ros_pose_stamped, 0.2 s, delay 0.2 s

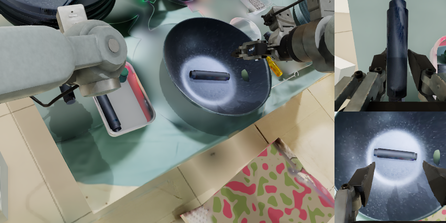R 561 -229 190, 50 4 -87, 9 -100 0, 59. L 554 184 62, 41 12 -91, 26 -96 -1, 26. Camera 152 197 701, 42 -33 -84, -15 -94 30
right_pose: {position: {x: 0.5610, y: -0.2287, z: 0.1903}, orientation: {x: -0.965, y: -0.042, z: -0.260, w: 0.009}}
right_gripper: {position: 0.0594}
left_pose: {position: {x: 0.5538, y: 0.1844, z: 0.0625}, orientation: {x: -0.968, y: -0.129, z: -0.215, w: 0.035}}
left_gripper: {position: 0.0259}

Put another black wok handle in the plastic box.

right_gripper: {position: 0.0596}
left_pose: {position: {x: 0.5132, y: 0.0752, z: 0.0839}, orientation: {x: -0.963, y: -0.154, z: -0.217, w: 0.035}}
left_gripper: {position: 0.0142}
